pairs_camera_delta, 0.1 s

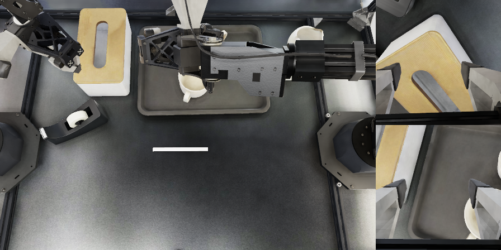R -40 -178 543, -35 -41 84, 94 -19 29, 61. L -274 -139 587, 8 32 94, -85 -48 23, 60. Camera 691, 2 -28 -96

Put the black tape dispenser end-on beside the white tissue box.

R: position x=+38 y=+13 z=-4 rotation rx=-0.4 ry=-0.4 rz=-5.0 grip=+1 | L: position x=-5 y=+39 z=-2 rotation rx=+0.8 ry=+0.6 rz=+9.2 grip=+1
